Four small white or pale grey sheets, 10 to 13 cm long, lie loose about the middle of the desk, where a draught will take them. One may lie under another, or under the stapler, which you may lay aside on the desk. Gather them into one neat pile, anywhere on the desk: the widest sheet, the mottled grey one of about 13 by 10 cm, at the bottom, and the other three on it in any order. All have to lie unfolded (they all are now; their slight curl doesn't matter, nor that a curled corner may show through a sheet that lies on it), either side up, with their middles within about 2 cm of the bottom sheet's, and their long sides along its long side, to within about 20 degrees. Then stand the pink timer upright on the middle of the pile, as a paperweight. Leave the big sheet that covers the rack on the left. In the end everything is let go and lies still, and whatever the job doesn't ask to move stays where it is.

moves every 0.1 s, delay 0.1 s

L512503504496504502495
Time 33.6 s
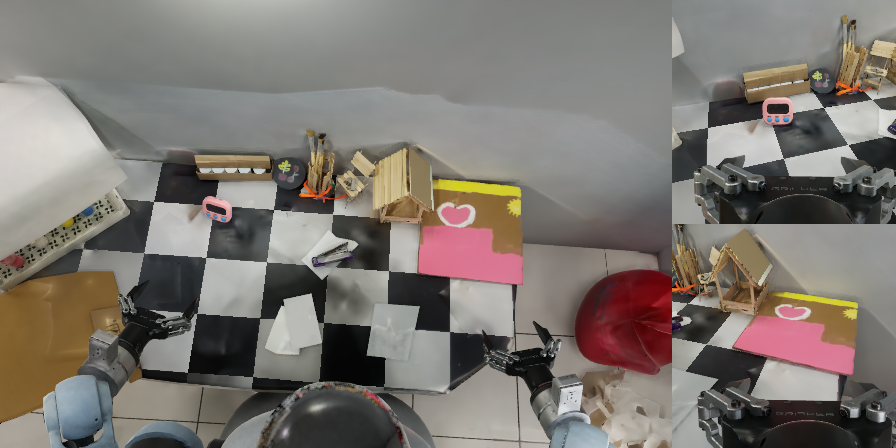C570 R587775302486560579598500517104e566733157 L423772318527560576594500467104e421738173

L524507507492508503495
L533505512491511505489e399455529
L535506512490511505491e361412550
L528512501490510505494e398427547
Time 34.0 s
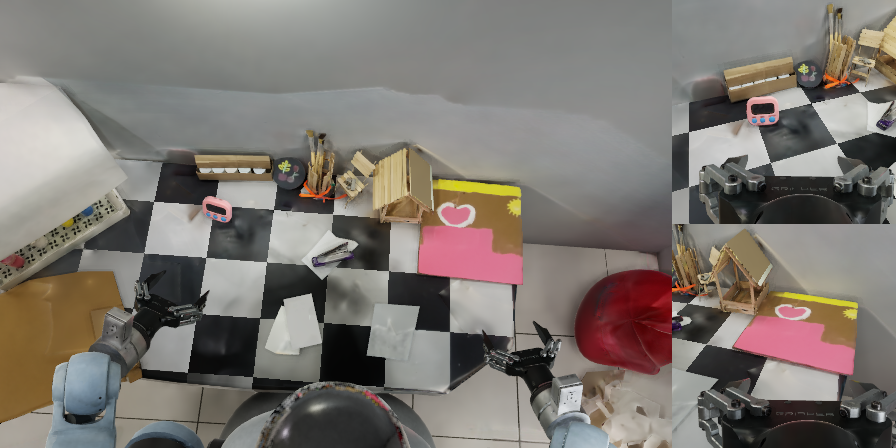C570 R587775302486560579598500517104e566733157 L431773323531567568591500459096e401731181

L529515499489511507491e425441566
L532513505489511507492
L523507505493509505494
L521507506493508505491e473465569
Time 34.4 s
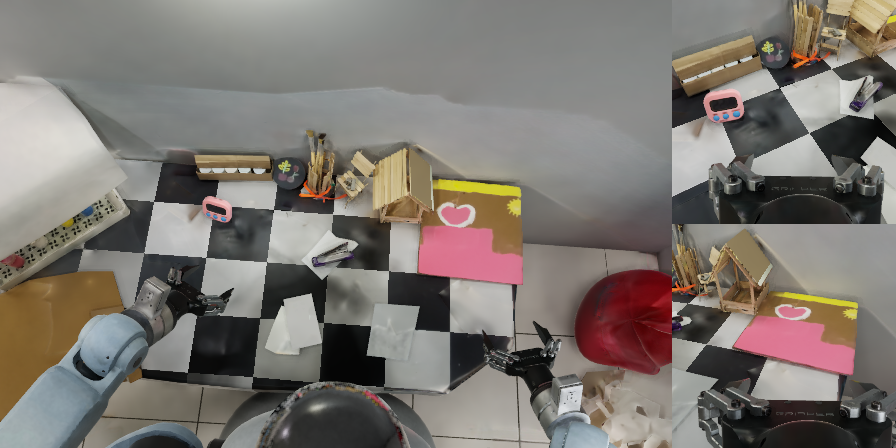C570 R587775302486560579598500517104e566733157 L444777324534578553584500446086e367705209

L527510508491510507492e475442600
L520506508495509506494
L518508508495508507491
L527510509492509508492
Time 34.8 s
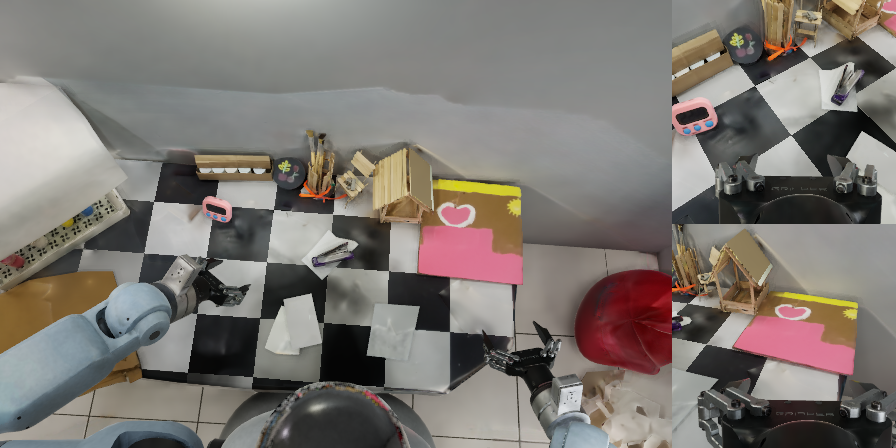C570 R587775302486560579598500517104e566733157 L454780326534585540578499437077e361686241

L517507509494509509495e532432588
L519509508494509508491
L526511509492509508492
L522505511496508506494
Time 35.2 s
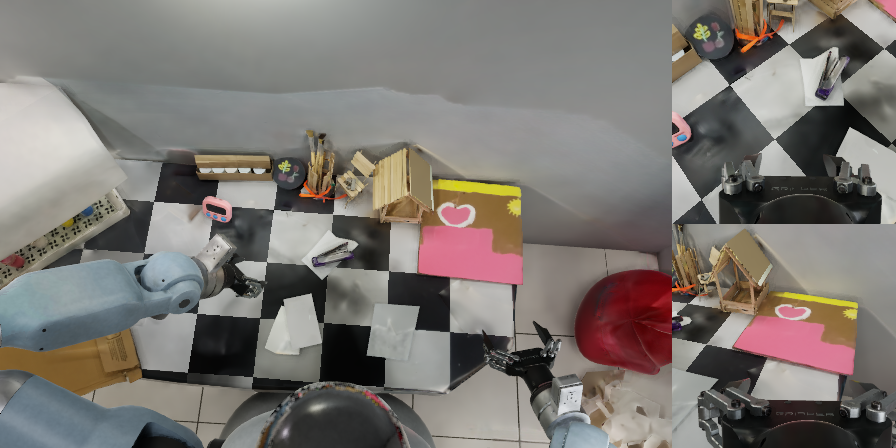C570 R587775302486560579598500517104e566733157 L463784329528592527570500428067e374660276

L521507510496508506491e544478544
L527510508493509508493e560474551
L521506511496507507495
L521507511496507507500
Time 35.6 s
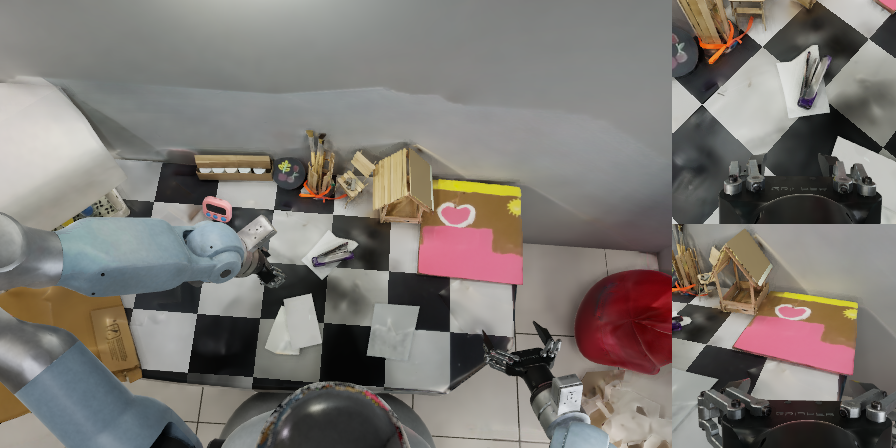C570 R587775302486560579598500517104e566733157 L473786332522596516560500420058e394651297

L527510510494510509500
L524505512497508506500e558483526
L520506511498506506500e559482519
L516507510497507509500
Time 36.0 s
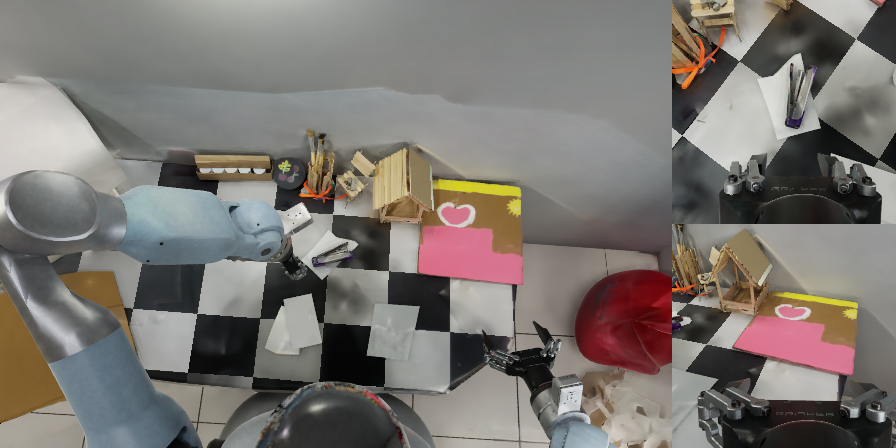C570 R587775302486560579598500517104e566733157 L483790335513599507551500414058e414647308

L520506511497507507500
L514504509498504504500e538494507
L511504507499503503500e536493504
L508504507500503504500
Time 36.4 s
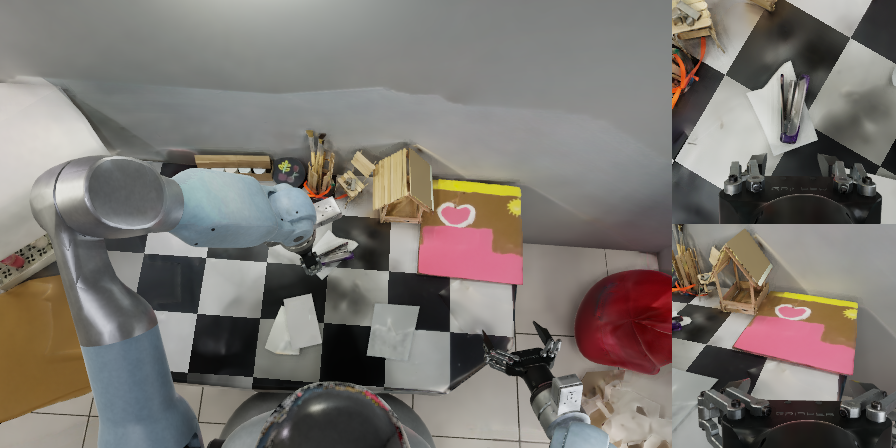C570 R587775302486560579598500517104e566733157 L489792337505600502543500410058e431645313

L508503507499503504500
L508503504498503503500
L508502505500502502500
L506502504500502502500e517499501
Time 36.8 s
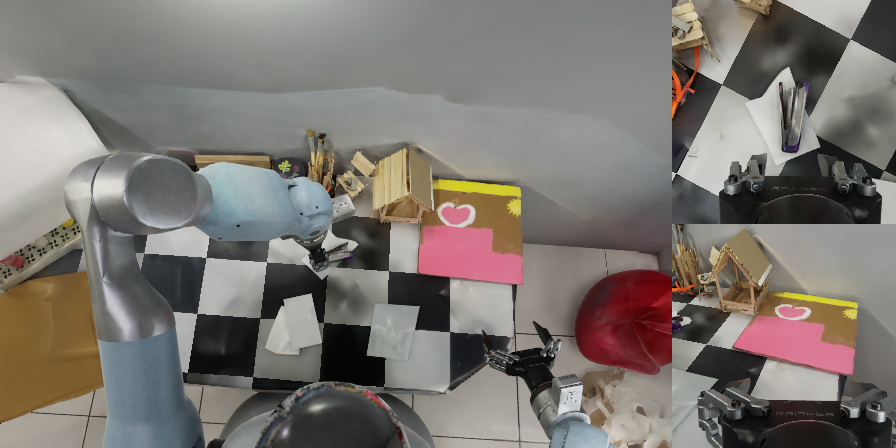C570 R587775302486560579598500517104e566733157 L492793339500600501539500408058e440645314

L506503502e518499501
L505502504499501502500
L504501504499501502500
L503501503
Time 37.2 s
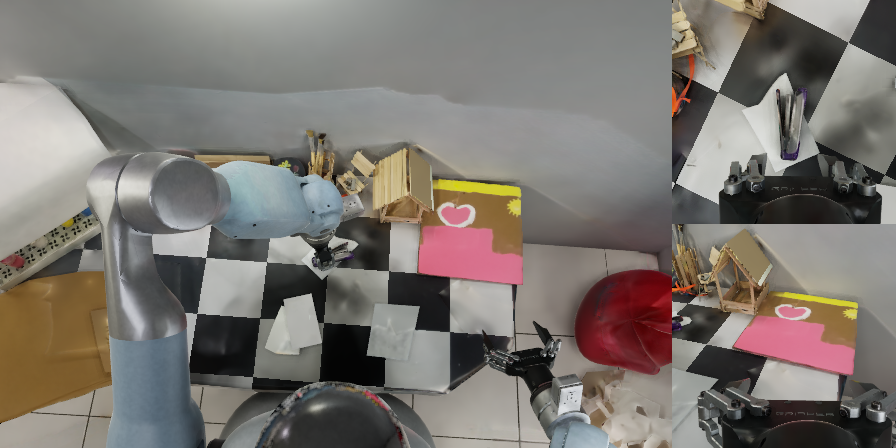C570 R587775302486560579598500517104e566733157 L495794339498600499537500407058e446645315

hold
hold
hold
L508506504
L517512507
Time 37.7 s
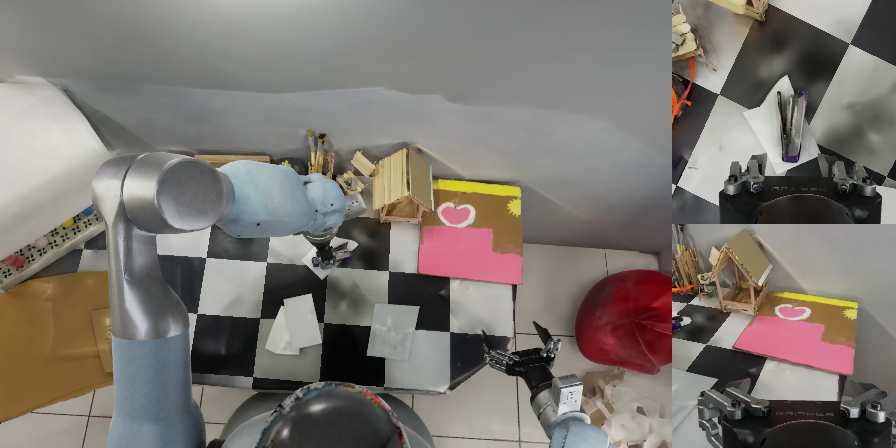C570 R587775302486560579598500517104e566733157 L495795340497600499537501407058e447646315

L515520505
L508524503
L502517501
L500510501500500501493
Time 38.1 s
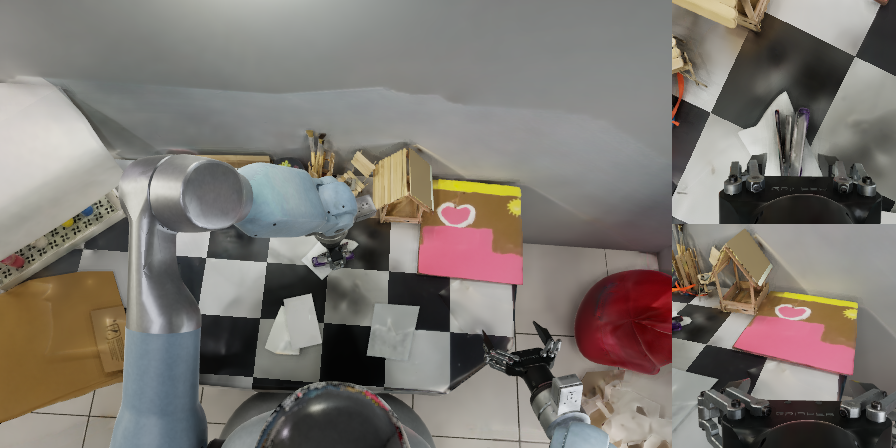C570 R587775302486560579598500517104e566733157 L500802341497600499536500407058e452653318

L500508502501500500493e495511504
L499506501501500500460e493509503
L500502499500500500461
L501499500500500500472
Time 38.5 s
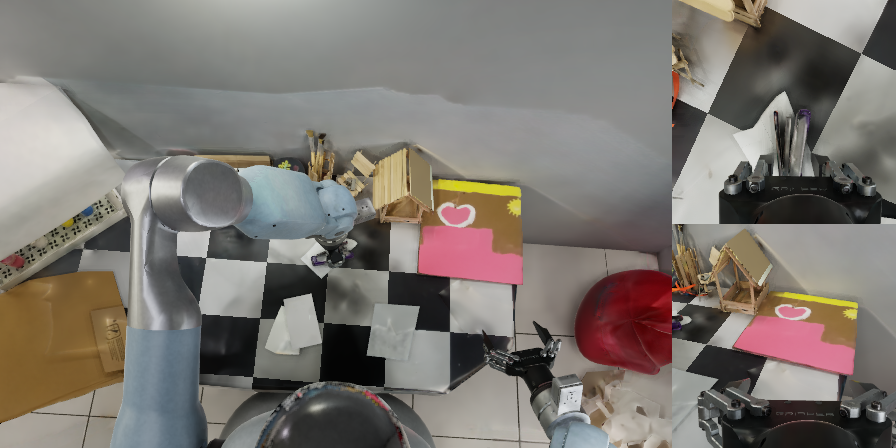C570 R587775302486560579598500517104e566733157 L500805342497600500536501407033e451656319

L500500500500500500490
L500500500500500500491
L500500501500500500491
L500500501500500500491
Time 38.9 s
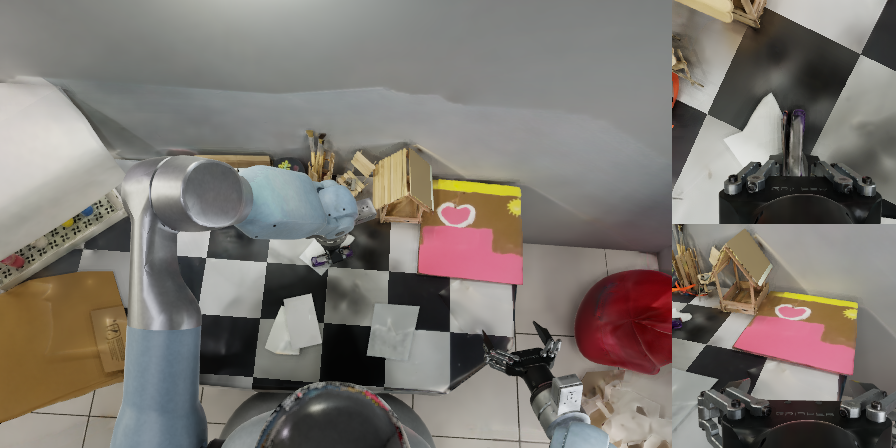C570 R587775302486560579598500517104e566733157 L500805342497600500536501407023e451656319

L500494501
L499489500
L497482504
L493479506
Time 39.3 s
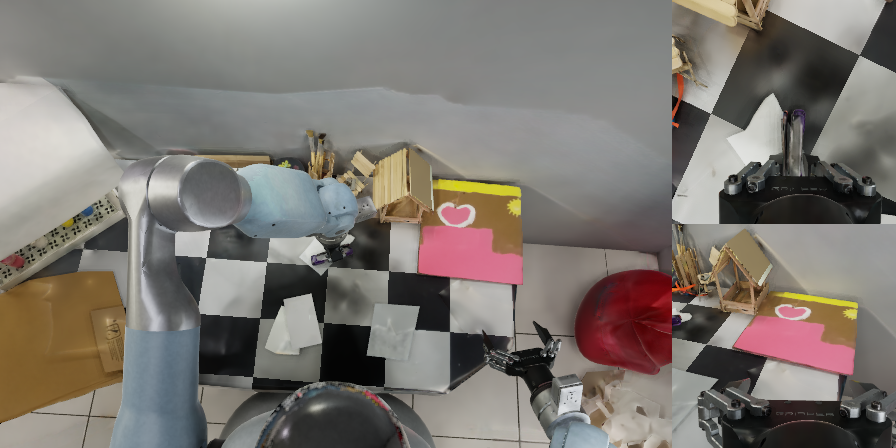C570 R587775302486560579598500517104e566733157 L500802342497600500536501407023e450654319

L495486506
L499495502
hold
hold
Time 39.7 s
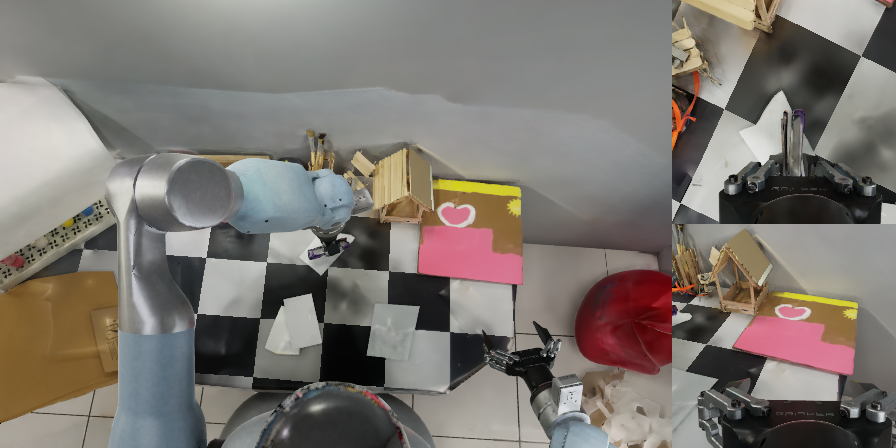C570 R587775302486560579598500517104e566733157 L498798344497600500537501407023e448651317

hold
L492499506
L485497514
L476497524
L473498529
L478499524
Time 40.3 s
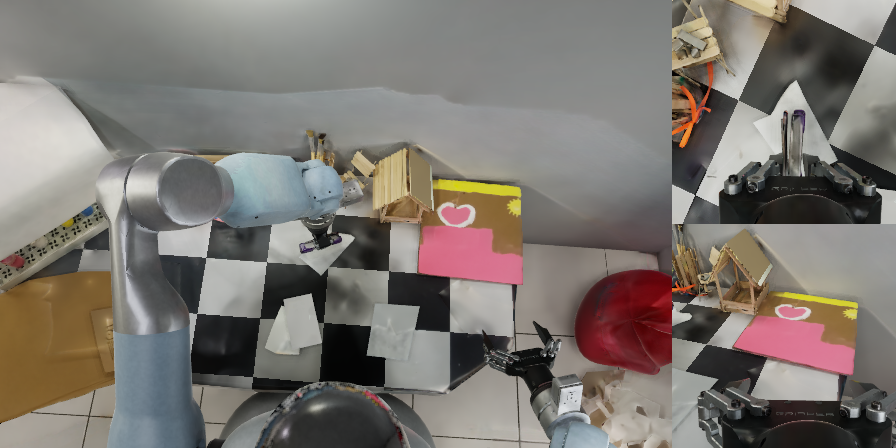C570 R587775302486560579598500517104e566733157 L492797349497600499535500406023e445651317

L481504521e499501501
L483507517e502504502
L482507516
L486506514
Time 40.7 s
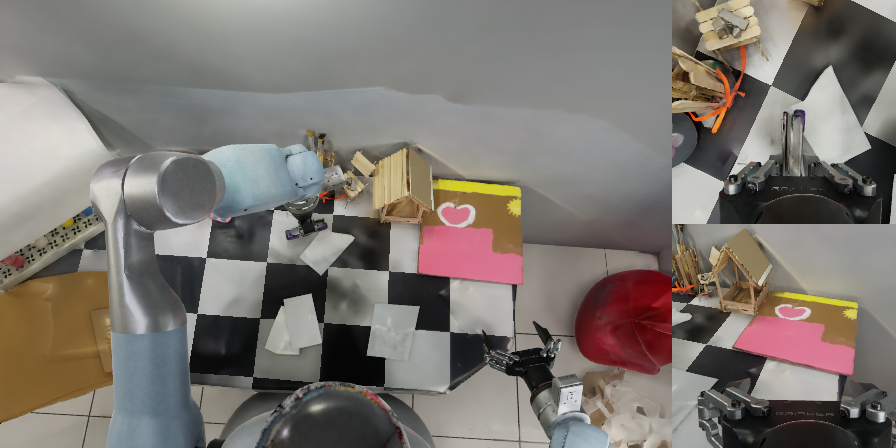C570 R587775302486560579598500517104e566733157 L485799356497600499536500407023e444652318

L490508510
L493509506
L496508504
L496507504
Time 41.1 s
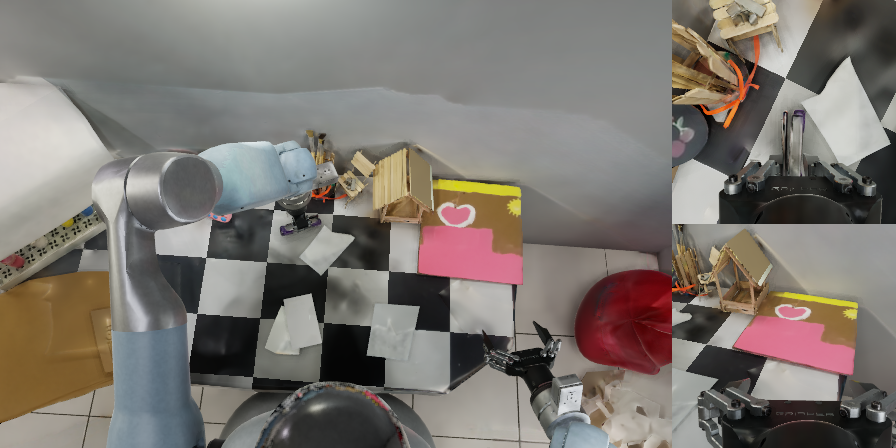C570 R587775302486560579598500517104e566733157 L482802359497600499536501407023e443654319

L496506504
L497505503
L498505502
L498506502
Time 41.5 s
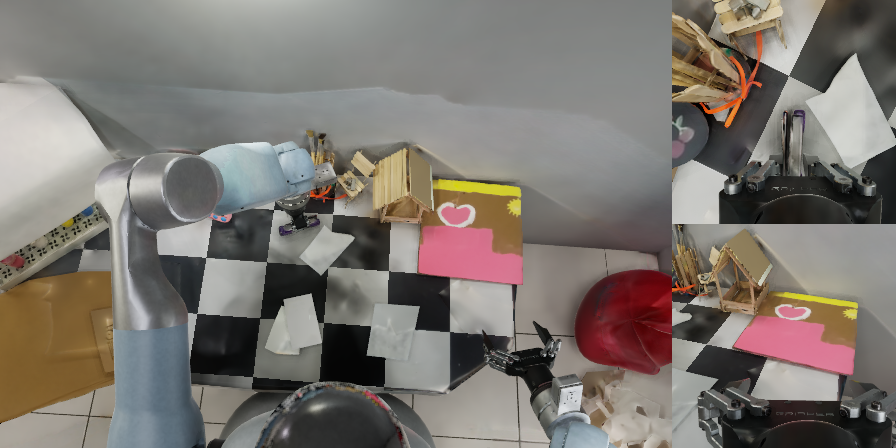C570 R587775302486560579598500517104e566733157 L481804360497600499536501407023e443656319

L498505502
L498502502500500500526
L499500502500500500526
L499500502500500500519
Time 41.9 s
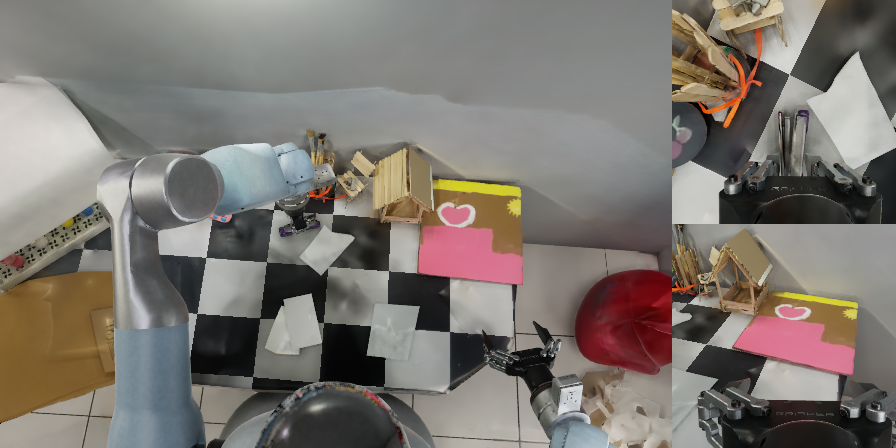C570 R587775302486560579598500517104e566733157 L481805360497600499536500407035e443657320

L499501502501500500506
L498501501
hold
hold
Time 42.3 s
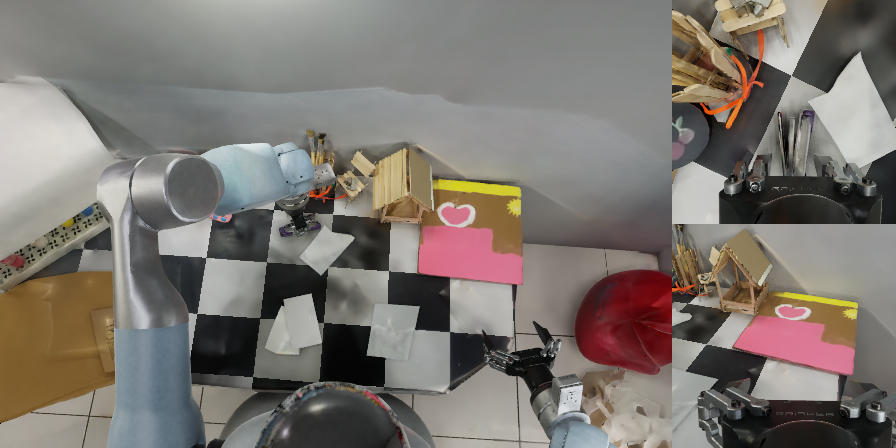C570 R587775302486560579598500517104e566733157 L481805360497600500536501407047e443657319

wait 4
L503487498500498500500
L506473496500496500500
L516473491500491500493
L523482484500486500493
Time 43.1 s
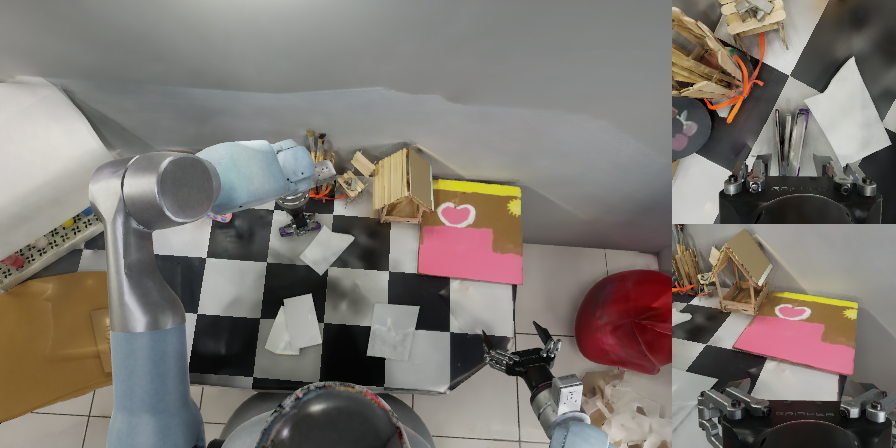C570 R587775302486560579598500517104e566733157 L482799359497600499542501409047e443653318

L527493477500486500488
L528497477500486500492
L518499484499492500495
L515501488500494500494
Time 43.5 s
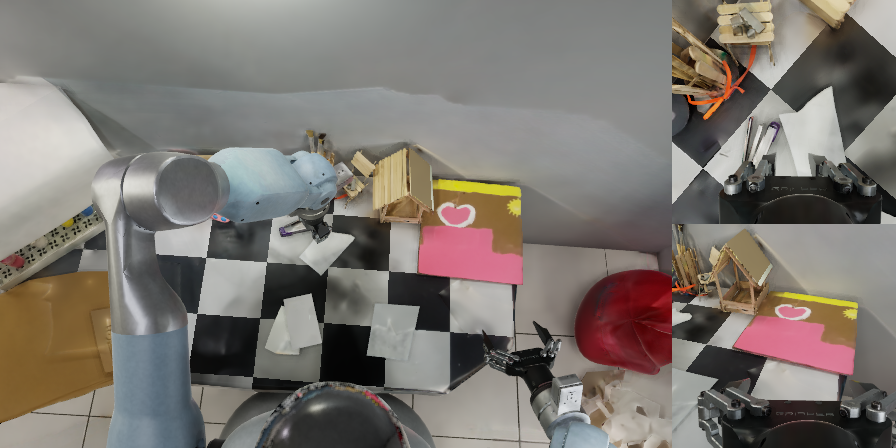C570 R587775302486560579598500517104e566733157 L492796351497600499560501420036e445650317

L515503488500491500495
L518503485500492500500
L511502491500495500500
L509503492500497500500
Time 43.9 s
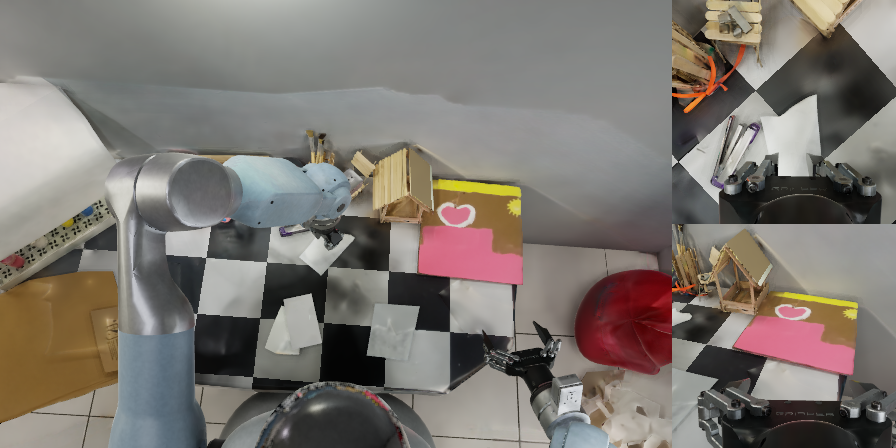C570 R587775302486560579598500517104e566733157 L497797347497600499569501427031e448651317

L509503494500496500500e493511504
L509504492499496500500e489514506
L509504492499496499500
L508502494500497499500
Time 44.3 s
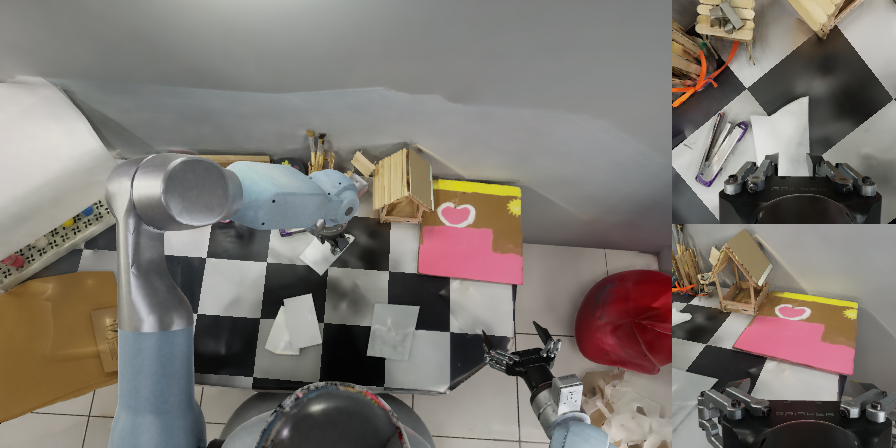C570 R587775302486560579598500517104e566733157 L500798345497600498573501432031e447654318

L507502495500498500500e492510503
L506502495499498500500e489513504
L508503494499497499500
L505501498
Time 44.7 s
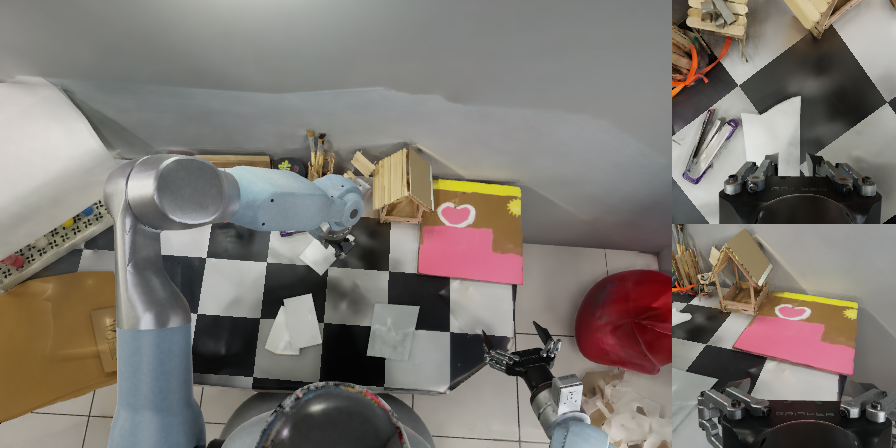C570 R587775302486560579598500517104e566733157 L502799343497600498576501435031e445657320

L503500499e494507502
L502500499e493507502
L502500498
hold
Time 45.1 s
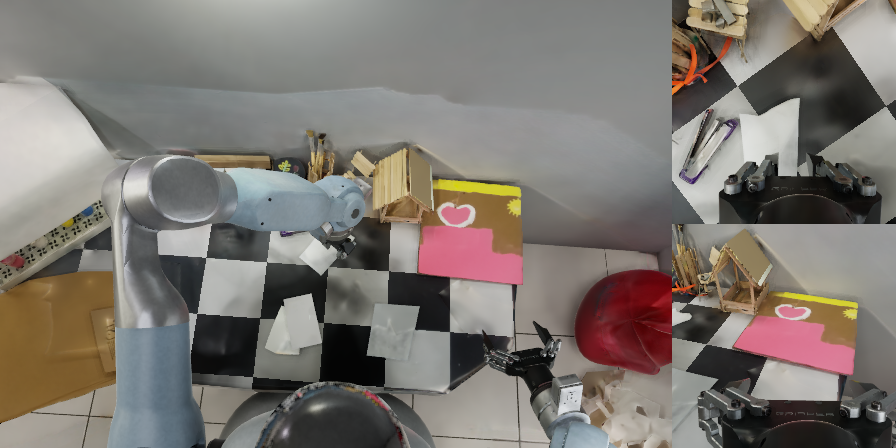C570 R587775302486560579598500517104e566733157 L502799343497600498577501436031e443659320

hold
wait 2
L501507500
L501514500
L500516499
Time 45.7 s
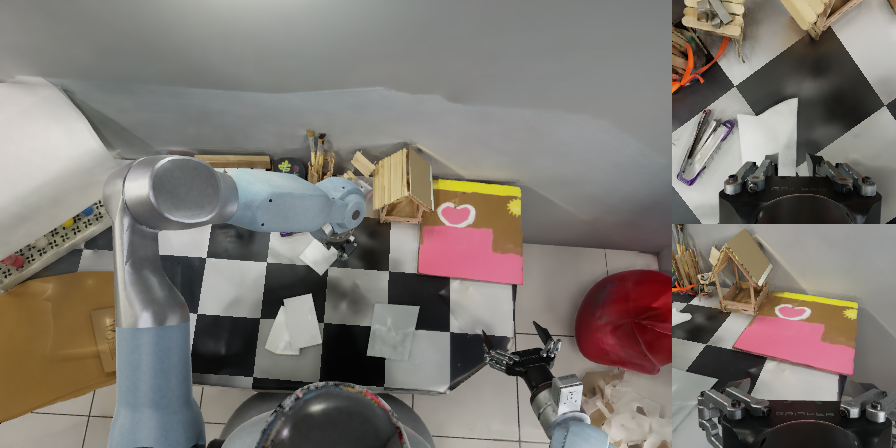C570 R587775302486560579598500517104e566733157 L503801342497600498576501435031e443660320

L499514500e492519504
L500510501e490517504
L501506500
L501502501500500500469
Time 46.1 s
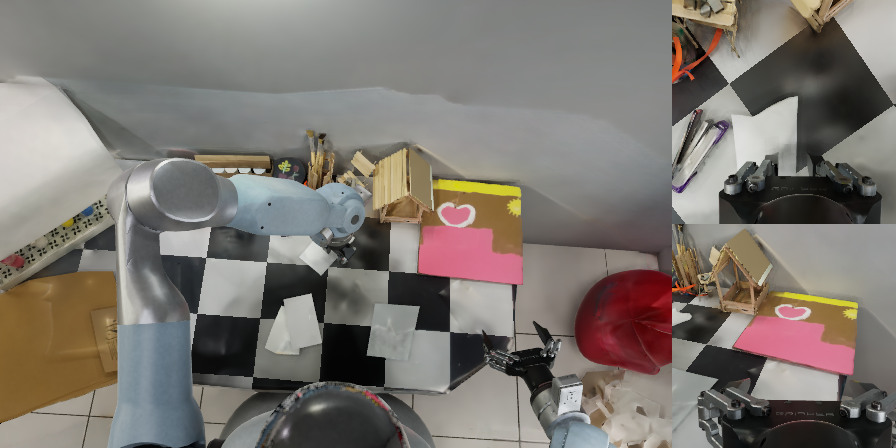C570 R587775302486560579598500517104e566733157 L503806342497600498576501435031e442666322

L500501501500500500469
L500501501500500500480
L500500501500500500493
L500500501500500500493
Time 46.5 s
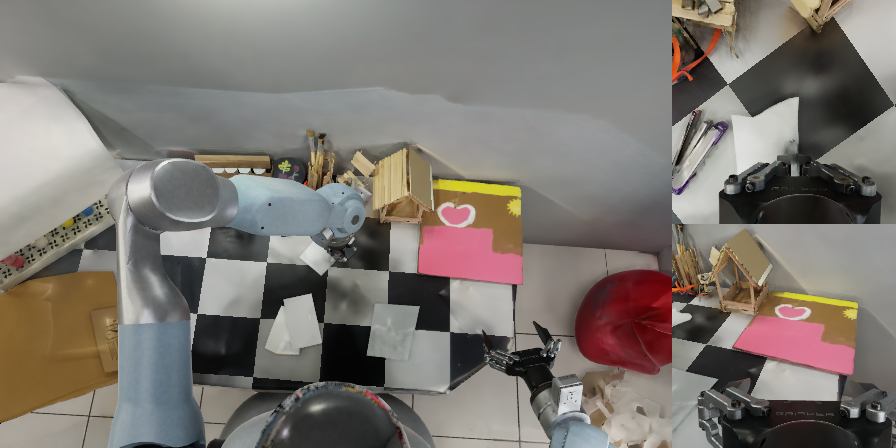C570 R587775302486560579598500517104e566733157 L503806342497600498576501435009e442666322

L500500501500499500493
L500492501
L501483500
L503469499
L504461496e489477493
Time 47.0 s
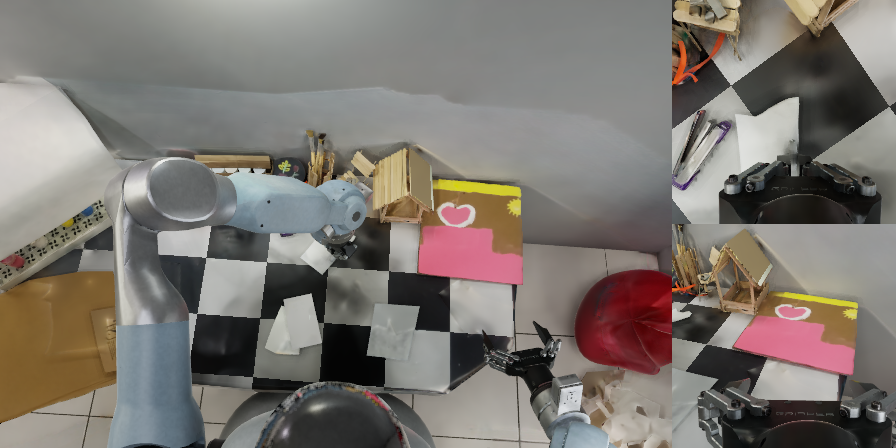C570 R587775302486560579598500517104e566733157 L503802342497600498577501436009e441663321

L510458492e492476492
L516460486
L511476490
L503492497
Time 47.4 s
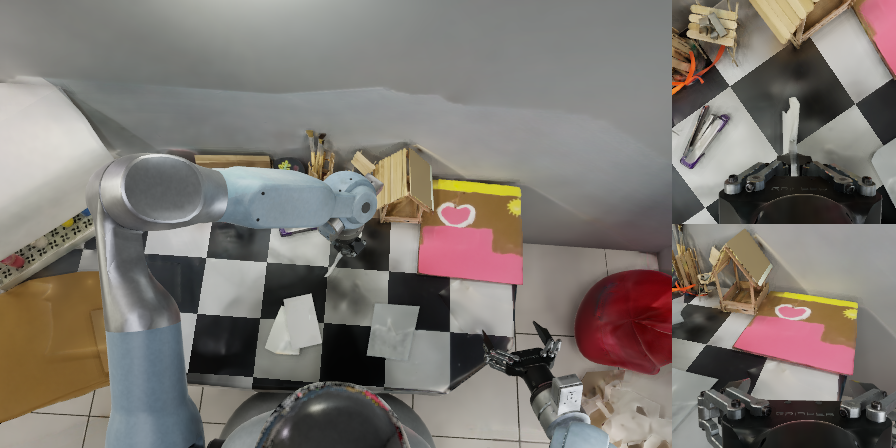C570 R587775302486560579598500517104e566733157 L507786339497600498577501436009e440654318

L498500499
L498500499
hold
hold
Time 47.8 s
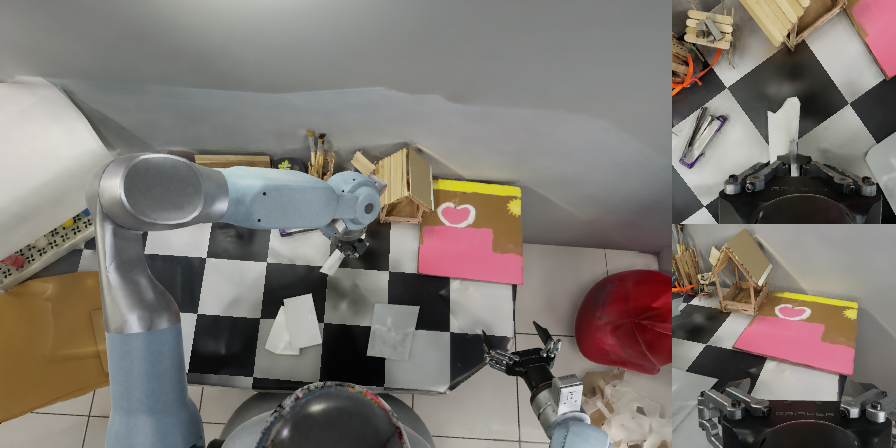C570 R587775302486560579598500517104e566733157 L508786338497600498576501436009e440653318

hold
hold
L505499489500497500493
L509498479500493500493
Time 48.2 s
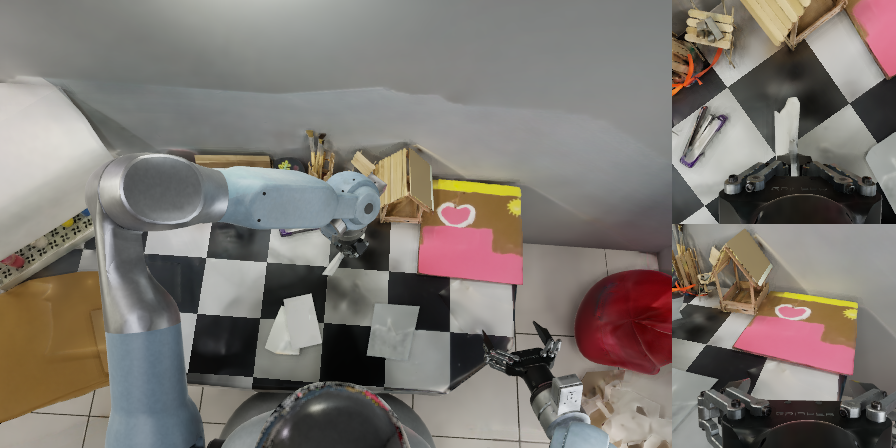C570 R587775302486560579598500517104e566733157 L508785337497600498577501437009e439655318

L512498469500492500493e461565513
L512499466500491500493e437628515
L517500459498488497493e450629507
L518500455497487496493e479594498
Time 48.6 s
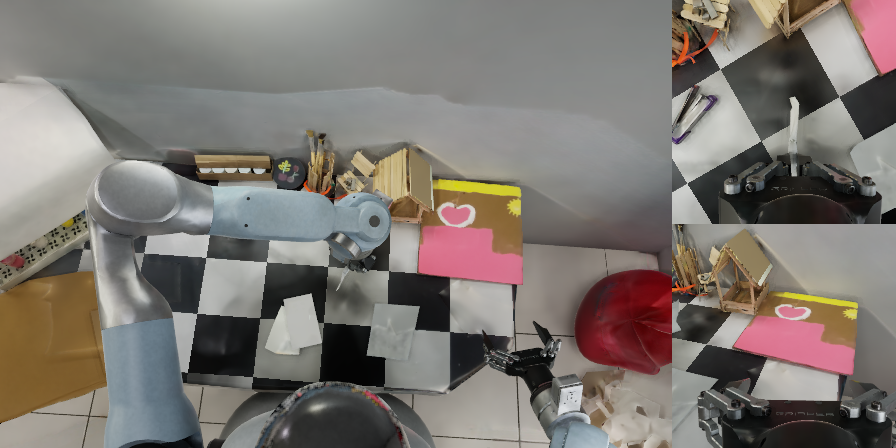C570 R587775302486560579598500517104e566733157 L510785329494600501584505446009e431673321

L521501454496489496493
L517501461499490499493
L512501474499495499493e510508501
L513503478500495499493
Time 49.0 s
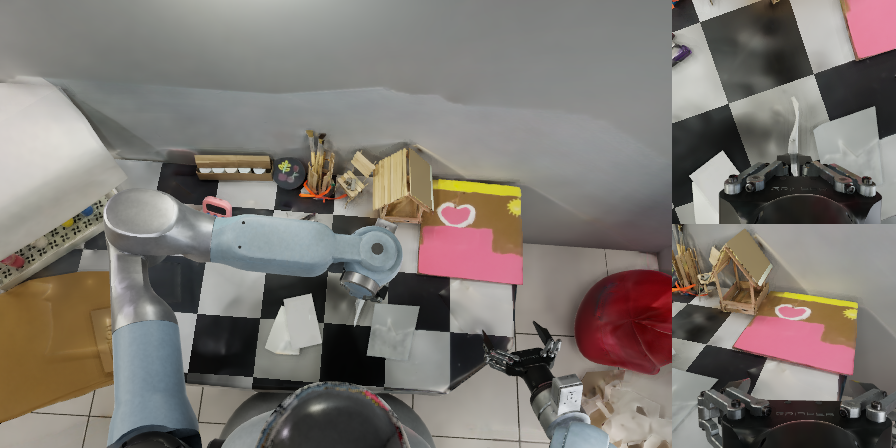C570 R587775302486560579598500517104e566733157 L516785313497600497592501460009e429697321

L518504475500490499493
L523505467499491499493
L514504480500495500493e518501502
L519506489500494500493e523500503
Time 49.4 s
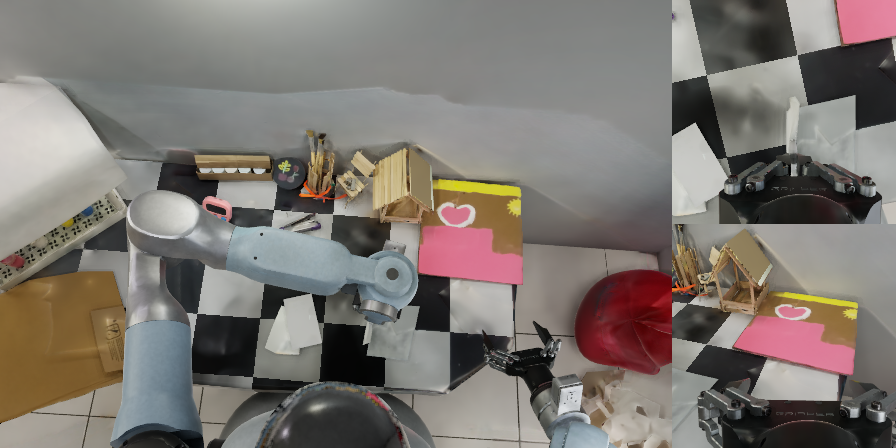C570 R587775302486560579598500517104e566733157 L523787303498600497596501472009e436700321

L528508492500490500493
L523507493500493500493
L521511494500497500493
L526516496
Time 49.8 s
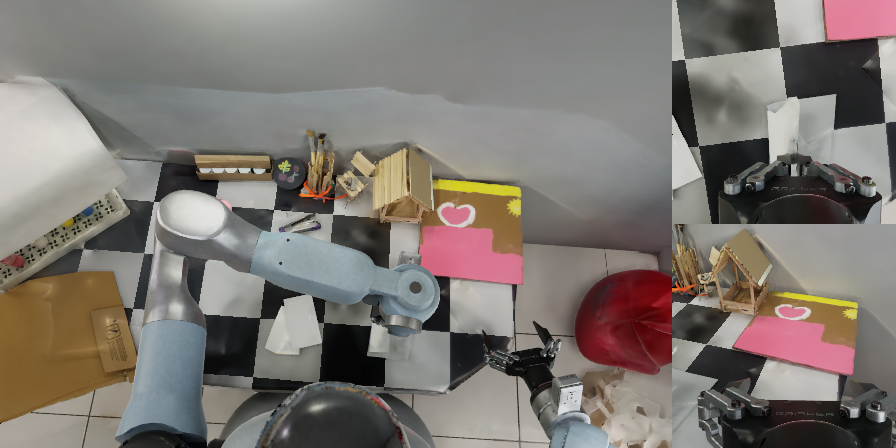C570 R587775302486560579598500517104e566733157 L532789300498600497598501481009e446702322

L527522495e529506498
L520524498e522505497
L512519499
L508517500
